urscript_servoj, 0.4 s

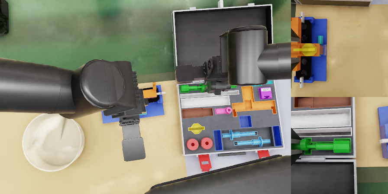R joints -62 -45 100 -113 -41 71 19, 309 -188 59, -5 1 -100, 99 -16 -6, 10. L joints -108 23 -138 -126 -9 5 -47, 279 71 184, 0 -1 -100, 7 100 -1, 26. Camera 190 50 904, 15 -3 -99, -22 -98 0
servoj([-1.0856, -0.7783, 1.7368, -1.9724, -0.7213, 1.2378, 0.3281]) # right
rq_move(232) # right
servoj([-1.8863, 0.4077, -2.4088, -2.1912, -0.1549, 0.0840, -0.8231]) # left
rq_move(194) # left

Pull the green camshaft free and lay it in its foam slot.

servoj([-1.0821, -0.7781, 1.7363, -1.9730, -0.7212, 1.2381, 0.3277]) # right
rq_move(206) # right
rq_move(196) # left
